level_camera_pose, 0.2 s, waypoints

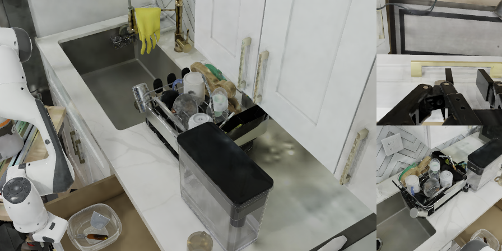R -403 1183 682, 3 100 2, -52 0 85, 32. Camera 1106, 1 68 73, 100 -1 0
R399796420503600502448500585032

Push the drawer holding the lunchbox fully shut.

R408796426509599506449499586031
